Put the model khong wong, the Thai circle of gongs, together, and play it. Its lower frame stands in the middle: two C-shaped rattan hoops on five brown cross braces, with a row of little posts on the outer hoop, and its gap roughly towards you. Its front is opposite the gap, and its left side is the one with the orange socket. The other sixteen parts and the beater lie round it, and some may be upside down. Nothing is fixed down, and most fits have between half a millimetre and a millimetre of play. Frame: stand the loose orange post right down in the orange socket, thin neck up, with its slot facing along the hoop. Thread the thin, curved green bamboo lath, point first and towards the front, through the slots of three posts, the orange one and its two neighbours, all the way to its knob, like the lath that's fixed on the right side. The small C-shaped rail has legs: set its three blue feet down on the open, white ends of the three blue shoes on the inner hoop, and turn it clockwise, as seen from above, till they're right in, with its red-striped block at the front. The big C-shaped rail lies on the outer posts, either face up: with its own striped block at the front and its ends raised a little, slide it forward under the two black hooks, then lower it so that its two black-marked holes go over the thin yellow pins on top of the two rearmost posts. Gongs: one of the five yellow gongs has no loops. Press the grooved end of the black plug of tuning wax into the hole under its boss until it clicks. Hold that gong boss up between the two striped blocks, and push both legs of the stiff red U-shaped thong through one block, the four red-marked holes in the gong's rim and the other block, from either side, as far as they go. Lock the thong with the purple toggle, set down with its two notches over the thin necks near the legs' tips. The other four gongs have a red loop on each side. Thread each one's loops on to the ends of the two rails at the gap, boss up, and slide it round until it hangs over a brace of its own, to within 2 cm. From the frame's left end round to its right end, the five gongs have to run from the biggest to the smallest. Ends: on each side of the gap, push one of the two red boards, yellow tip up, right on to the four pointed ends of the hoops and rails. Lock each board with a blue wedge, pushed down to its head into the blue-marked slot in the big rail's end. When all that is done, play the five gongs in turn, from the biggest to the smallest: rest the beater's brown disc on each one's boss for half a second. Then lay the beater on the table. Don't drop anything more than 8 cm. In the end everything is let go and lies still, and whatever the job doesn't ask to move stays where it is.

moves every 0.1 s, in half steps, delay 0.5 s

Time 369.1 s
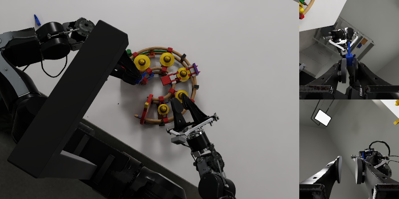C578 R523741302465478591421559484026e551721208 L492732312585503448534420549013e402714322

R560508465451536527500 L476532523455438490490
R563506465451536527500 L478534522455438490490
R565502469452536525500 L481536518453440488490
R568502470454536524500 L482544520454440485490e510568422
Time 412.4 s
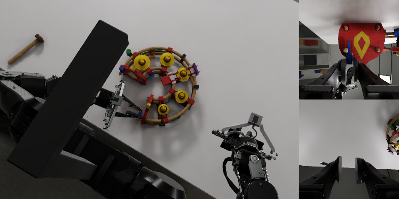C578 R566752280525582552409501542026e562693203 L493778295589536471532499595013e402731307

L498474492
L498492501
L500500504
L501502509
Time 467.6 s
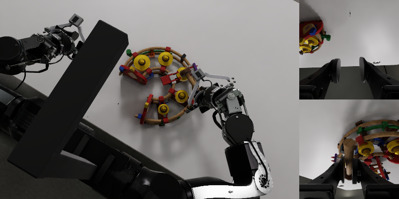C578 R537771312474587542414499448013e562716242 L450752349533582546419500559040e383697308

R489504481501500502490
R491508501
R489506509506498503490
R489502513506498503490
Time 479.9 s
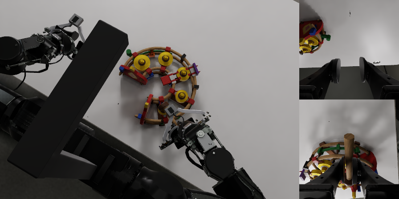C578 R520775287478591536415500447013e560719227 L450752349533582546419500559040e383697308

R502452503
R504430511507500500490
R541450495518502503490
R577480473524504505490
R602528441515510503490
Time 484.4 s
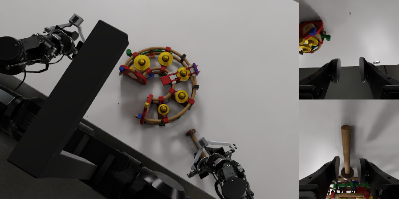C578 R542792268474586544413499450035e561708209 L450752349533582546419500559040e383697308

R557406522506552494500
R560428523505558497500
R559440526506560499500
R555458526505556497500
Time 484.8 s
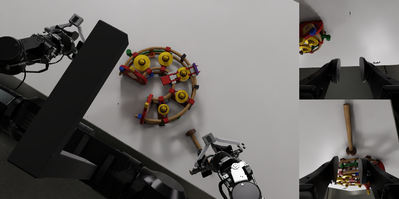C578 R545771270480585549406498465039e563695205 L450752349533582546419500559040e383697308

R546468527505550497500
R535480524504542500500
R525486523505532501500
R515492517505520501500
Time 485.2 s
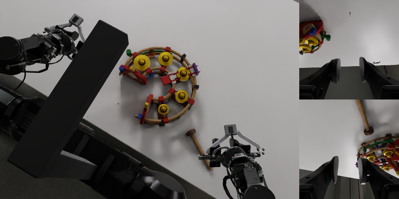C578 R557757275504583555400500507039e563686203 L450752349533582546419500559040e383697308

R512494512503512501500
R506498506501506502500
R503498505
R502498503
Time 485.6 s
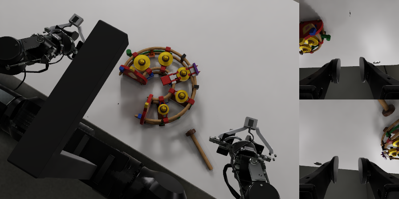C578 R565753279523582552407502538039e563687203 L450752349533582546419500559040e383697308

hold
hold
hold
hold
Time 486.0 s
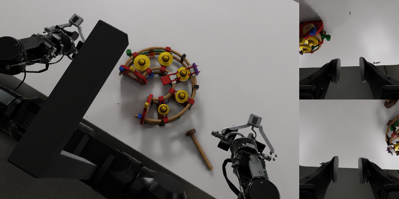C578 R566752280525582552409501542039e563688204 L450752349533582546419500559040e383697308

hold
hold
hold
hold
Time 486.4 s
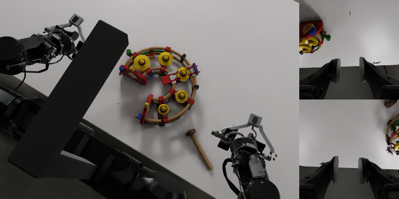C578 R566752280525582552409500542039e563688204 L450752349533582546419500559040e383697308

hold
hold
hold
hold
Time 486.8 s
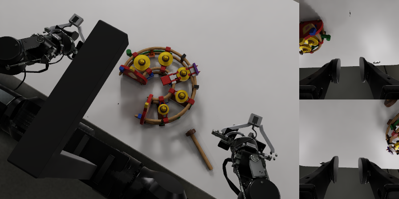C578 R566752280525582552409500542039e563688204 L450752349533582546419500559040e383697308

hold
hold
hold
hold
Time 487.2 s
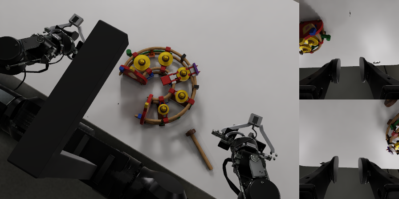C578 R566752280525582552409500542039e563688204 L450752349533582546419500559040e383697308

done
